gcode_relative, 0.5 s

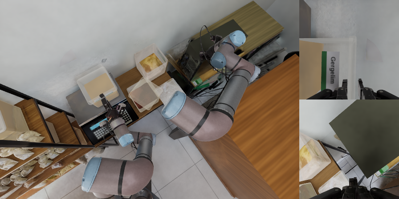R 215 -659 343, 31 -1 -95, -82 -51 -26, 1. L 561 -61 375, 92 -38 -3, 3 0 100, 21. Camera 161 5 1268, 17 -23 -96, -80 -60 0

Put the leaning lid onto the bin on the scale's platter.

T1 G91 G1 X0.0 Y0.0 Z0.0 A0.0 B0.0 C0.0 S0.1
T2 G91 G1 X-9.6 Y3.6 Z1.3 A2.4 B5.5 C0.1 S21.3
